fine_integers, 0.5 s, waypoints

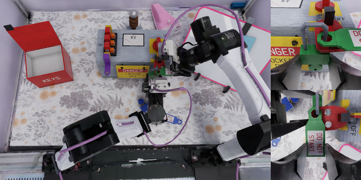R 319 -125 211, 4 63 -77, 100 -2 3, 33. L 322 -57 150, 100 -2 4, -2 -100 1, 42. Camera 22 27 893, 31 -1 -95, -3 -100 0
31922,-12463,21060,-18449,-18316,-6896,3311,32199,-5702,14960,21630,-177,22515,4169

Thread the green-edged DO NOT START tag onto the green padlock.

32215,-12356,20813,-18402,-18383,-7120,2255,32208,-5626,14498,21605,-290,22527,3029
